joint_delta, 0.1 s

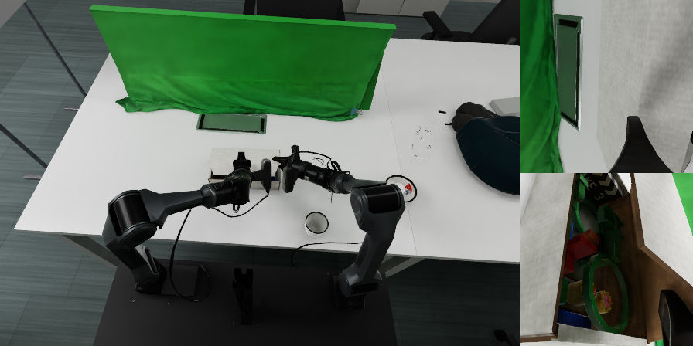R joints 13 109 -49 -61 -50 -34, 392 -59 120, 51 80 -33, 51 3 86, 2. L joints -57 97 -64 53 49 -2, 325 51 145, 71 4 -70, -70 -7 -71, 42. Camera -167 -20 934, 52 2 -85, 7 -100 2

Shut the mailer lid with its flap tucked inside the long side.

R500500500501501499498 L489480493484520520499
